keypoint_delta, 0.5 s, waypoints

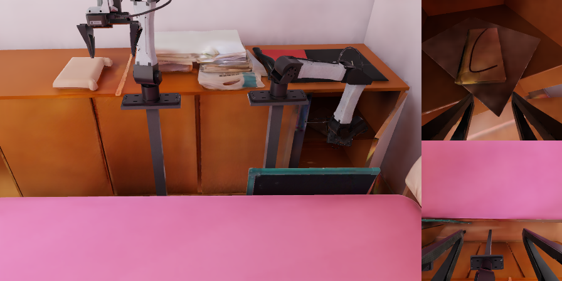R -244 351 845, 3 89 -46, -100 1 -4, 98. L 603 1004 1375, 20 61 77, 97 2 -26, 62. Camera 855, 0 59 80, 100 0 0

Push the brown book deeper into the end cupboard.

R500500500 L502498530500500500500500500
